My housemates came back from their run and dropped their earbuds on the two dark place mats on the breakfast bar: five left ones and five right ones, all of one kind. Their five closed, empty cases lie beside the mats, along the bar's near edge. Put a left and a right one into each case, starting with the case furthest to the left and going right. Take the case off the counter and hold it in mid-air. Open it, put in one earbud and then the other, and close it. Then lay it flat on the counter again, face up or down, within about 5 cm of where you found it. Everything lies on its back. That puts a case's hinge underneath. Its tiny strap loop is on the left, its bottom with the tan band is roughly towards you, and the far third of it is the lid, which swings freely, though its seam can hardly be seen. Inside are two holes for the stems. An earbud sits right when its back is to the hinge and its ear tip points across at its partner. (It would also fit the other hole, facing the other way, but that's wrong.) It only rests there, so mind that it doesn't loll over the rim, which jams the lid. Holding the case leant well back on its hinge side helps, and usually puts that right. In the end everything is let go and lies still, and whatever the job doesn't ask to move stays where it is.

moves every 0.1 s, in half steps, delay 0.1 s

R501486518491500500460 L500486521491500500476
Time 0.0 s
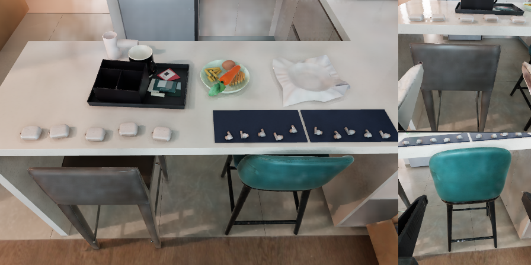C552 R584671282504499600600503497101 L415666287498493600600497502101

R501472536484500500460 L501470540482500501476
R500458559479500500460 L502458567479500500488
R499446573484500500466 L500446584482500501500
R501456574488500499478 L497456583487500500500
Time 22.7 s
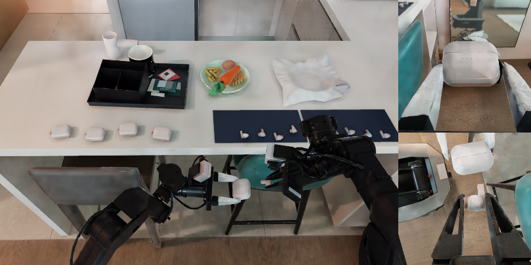C552 R544658336442580514524500597023 L530674340600495492492494401059

R500504496 L525494487506510494490
R500504496 L522494486504508495490
R498504496497498499490 L517494489504508495490
R499504498 L513494491504506495490
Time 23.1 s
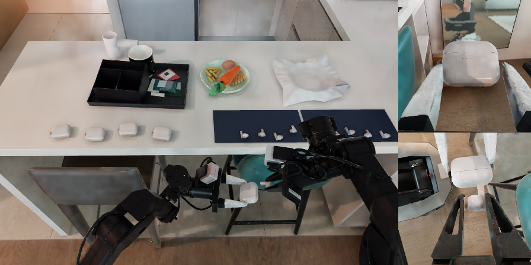C552 R544659335443581513523500597023 L535674337599493486485496401059

R499502498 L512494493504506498490
R499504498 L512494493504506498490
R499504498 L512492493504506495490
L508492493503504496490
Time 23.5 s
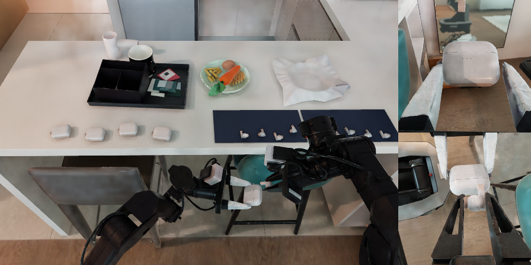C552 R543658334443581513523500597023 L537674336598492482481497402059

L504496495
L500492500
L500492500
L498492501
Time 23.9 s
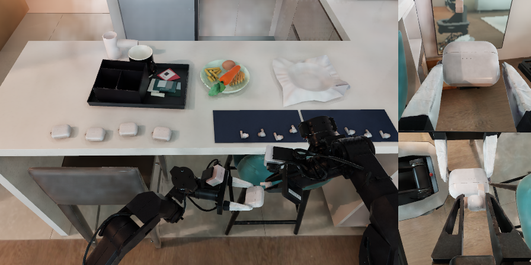C552 R543659334443581513522500597023 L538674335598492480480498402059

L498492501
L498492501
L498496501
L500498500
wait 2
R499526498
R499552498498498501490
R507544496
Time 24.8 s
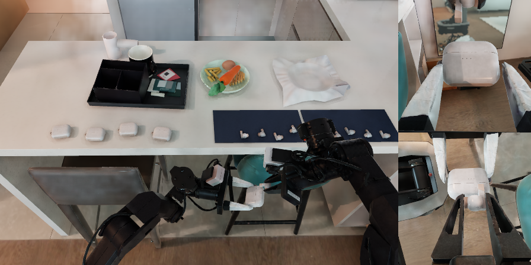C552 R543662334443581513522500597023 L538674335598492480480498402059

R517524498
R524512498
R530510497 L500496500
R528514496 L500494500
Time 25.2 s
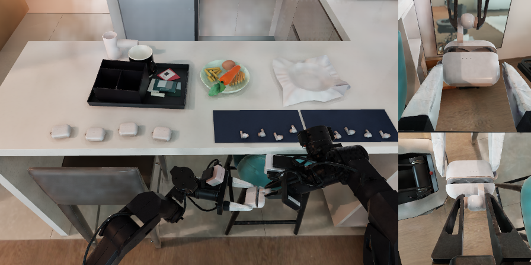C552 R546667334442581512521501598023 L538674335598492480480498402059

R522520495 L500496500
R514524497
R508526498 L500496500
R508512498
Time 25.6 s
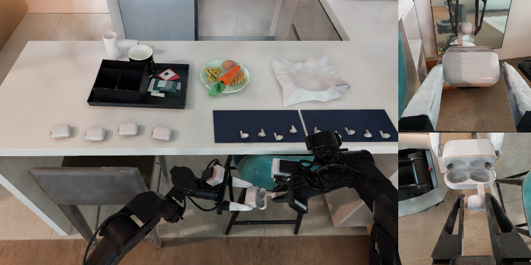C552 R550671333443581512522501598023 L538674335598492480480498402059

R512496498
R499480507
R486468517500502500490
R482482517 L500506500
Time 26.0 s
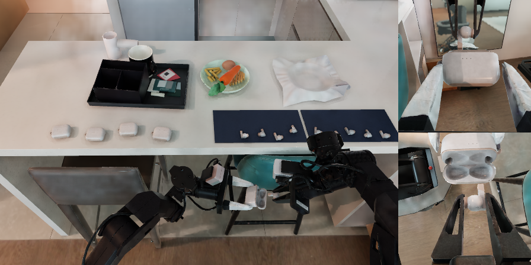C552 R550669333443581512522502598023 L538673335597491479479499402059

R486500512 L500506500
R490510507 L500506500
R490512507 L500506500
R490510507 L501506502
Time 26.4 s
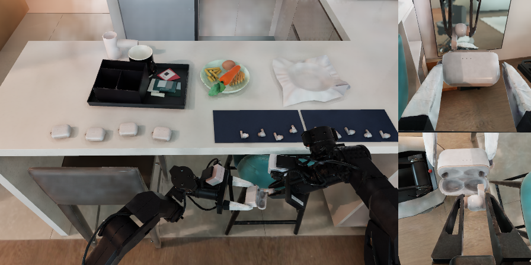C552 R547668335442581512522502598023 L538673335597491479479499402059

R494506506 L501504502
R499504503
hold
hold
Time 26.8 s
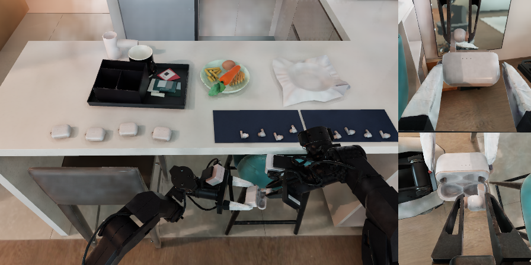C552 R546669336442581511522502598023 L538673335597491479479499402059

hold
R495498503
R488498502501500502490
R486502503
R488508504
R494512506
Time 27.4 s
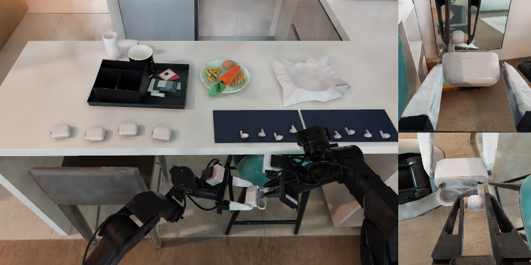C552 R545670336442581512522501598023 L538673335597491479479499402059

R495512507
R492510507
R488508502
R485508501
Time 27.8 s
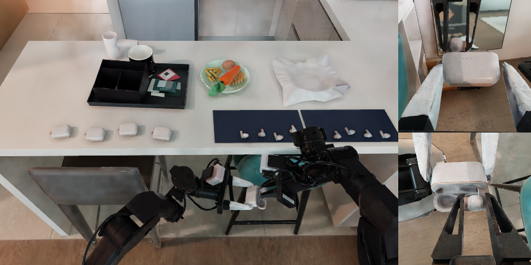C552 R543672337442581512522502598023 L538673335598492480480498402059

R489506501
R496502500
hold
hold
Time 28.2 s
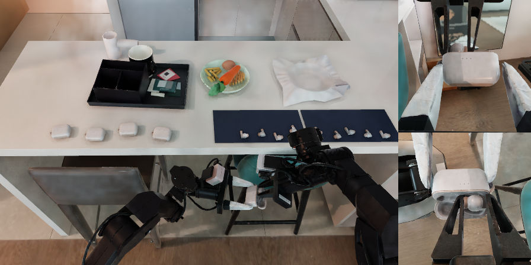C552 R542672337442580512521501598023 L538673335598492480480498402059

hold
R500500500499500498514
R500500500499500498506
hold
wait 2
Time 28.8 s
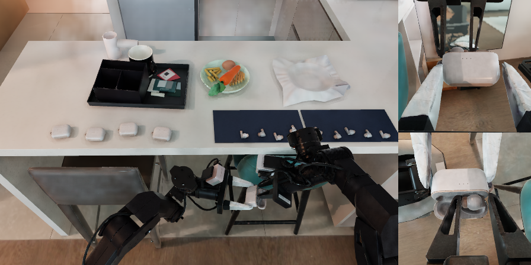C552 R542672338442581512522501598029 L538673335598492480480498402059

hold
hold
R507496501
R516492500
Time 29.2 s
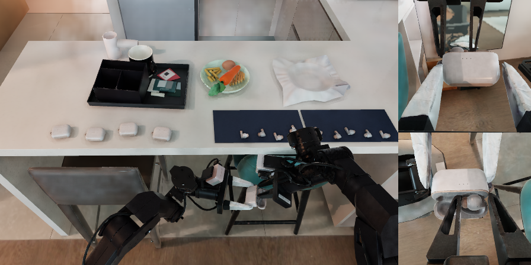C552 R542672337442581511522502598029 L538673335598492480480498402059

R527486499
R535482497
R547476515507516505505
R557474533512530509505
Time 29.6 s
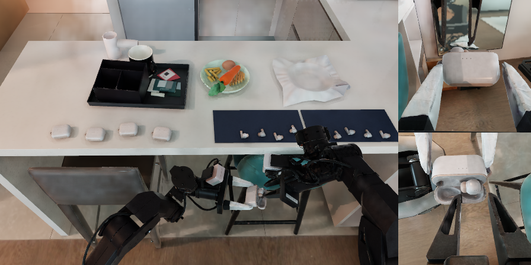C552 R547670337443581512523502597030 L538673335598492480480498402059

R554482546515536510500
R543490550515536510500
R532502551513536511500
R529508553515536510500
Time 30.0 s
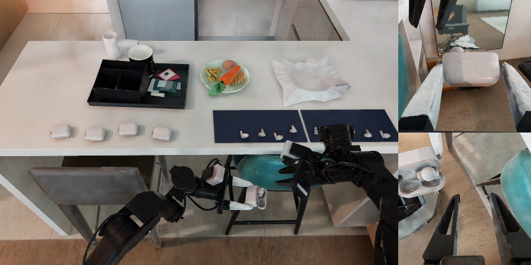C552 R555668347442575533546497589033 L538673335598492480480498402059

R529508553515536510500
R528508551515536510500
R526512552515536510500
R526514552514536509500
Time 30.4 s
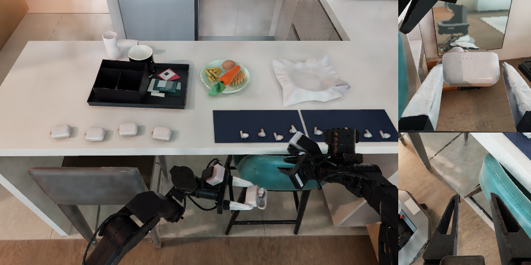C552 R560670359448566554568494573033 L538673335598492480480498402059

R521514552514534509500
R517512552515532510500
R516516550512532509500
R519518551510534510500
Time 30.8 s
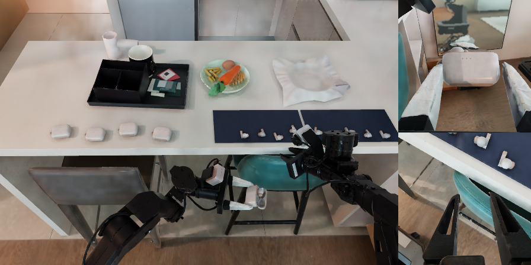C552 R565670370460556573585493552033 L538673335598492480480498402059

R517520552512534509500
R515522549511530508500
R507522535506518506500
R502522529505512504500
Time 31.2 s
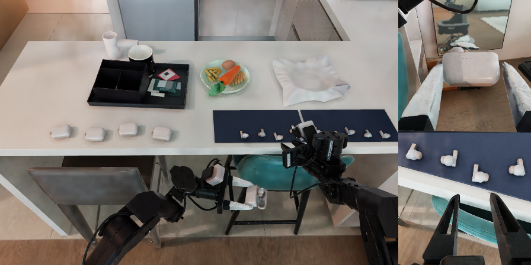C552 R568673380474547584595497531033 L538673335598492480480498402059

R501518527504512503500
R498516522504510503500
R499514519504510503500
R500508516504508503500
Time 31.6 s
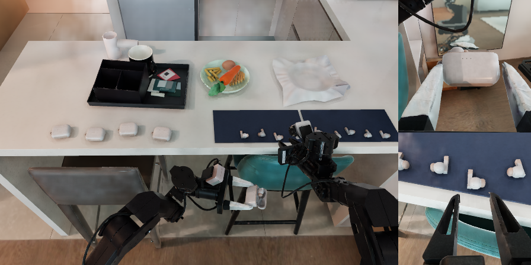C552 R568676385480545587597498523033 L538673335598492480480498402059

R500510513503506501500
R500508513503506501500
R500508513504506503500
R500506513503506501500
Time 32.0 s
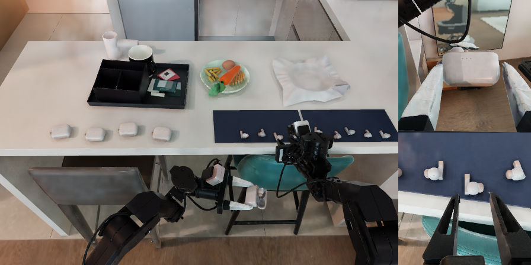C552 R568678387484543589598499518033 L538673335598492480480498402059

R502504508
R499500503
hold
hold
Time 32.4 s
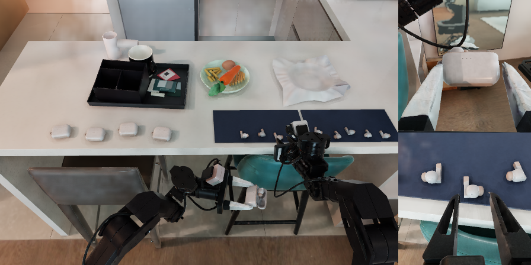C552 R568679389486542590599499516033 L538673335598492480480498402059

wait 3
R501504511
R502512520
R500518521
R500520516498502501500
R501512511
